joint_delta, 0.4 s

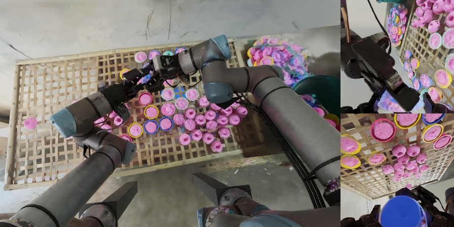R joints 90 -75 106 -119 -30 -76, 540 60 239, -2 87 -50, -96 12 25, 71. L joints 60 -73 131 -216 -111 -81, 542 44 244, 58 -73 -35, -22 27 -94, 71. Camera 262 -2 800, 24 -6 -97, -10 -99 4

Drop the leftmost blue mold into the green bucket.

R470506493536492461460 L524457534516476526515
